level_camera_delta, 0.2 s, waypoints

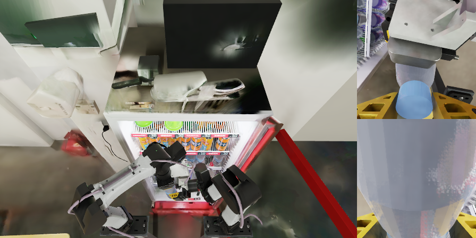R -43 946 254, -94 34 -2, -2 2 100, 54. L -60 826 256, 6 100 -2, 24 -4 -97, 30. Camera 1448, -1 82 57, 100 1 0

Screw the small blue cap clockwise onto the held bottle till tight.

R499498498500498501459 L501501498504570500495
